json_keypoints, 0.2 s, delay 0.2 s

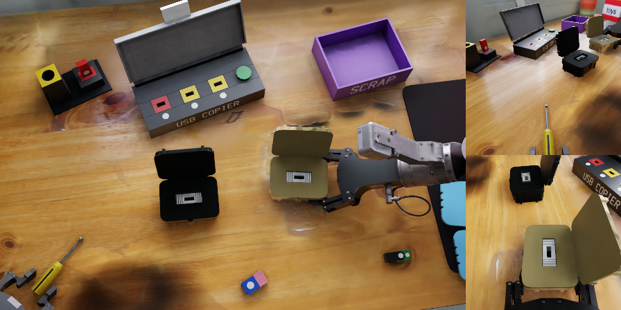R 376 -140 16, 9 84 -54, 99 -10 0, 62. L 230 306 16, 68 -57 -46, -64 -77 0, 37. Camera 125 14 812, 36 -2 -93, -5 -100 0
{"right": {"points": [366.0, -240.3, 81.1, 335.6, -135.9, 15.8, 417.0, -144.3, 15.9]}, "left": {"points": [148.5, 373.8, 71.9, 212.4, 284.0, 16.5, 248.6, 327.9, 16.3]}}

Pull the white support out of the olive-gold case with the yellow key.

{"right": {"points": [366.2, -240.4, 81.1, 343.3, -136.8, 15.9, 409.7, -143.6, 15.9]}, "left": {"points": [150.8, 370.7, 69.5, 227.0, 295.8, 14.0, 239.6, 311.3, 14.0]}}
